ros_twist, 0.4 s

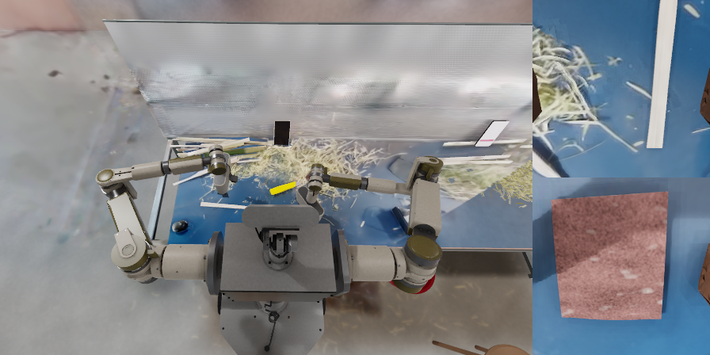R 310 -153 15, 0 0 -100, -85 -53 0, 84. L 402 211 125, 1 -1 -100, -100 8 -1, 83. Camera -154 29 1248, 47 0 -88, 1 -100 0

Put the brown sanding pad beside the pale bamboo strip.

right_twist: {linear: {x: 0.000, y: 0.000, z: -0.010}, angular: {x: 0.00, y: 0.00, z: 0.00}}
right_gripper: {position: 0.084}
left_twist: {linear: {x: 0.000, y: 0.000, z: 0.000}, angular: {x: 0.00, y: 0.00, z: 0.00}}
left_gripper: {position: 0.084}
